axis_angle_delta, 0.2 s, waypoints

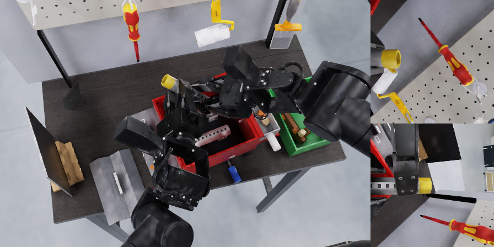R 492 -71 232, 43 73 -53, 87 -48 4, 36. L 502 -32 256, 96 -20 -22, 4 -64 77, 26. Camera 142 44 953, 38 -10 -92, -25 -97 0

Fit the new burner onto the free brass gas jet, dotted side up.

right position: 0.2 0.4 0.0; rotation: 0.78 -0.61 0.14 0.3; gripper: 3.2
left position: 0.0 0.1 -0.2; rotation: 0.43 0.80 0.43 0.2; gripper: 0.0
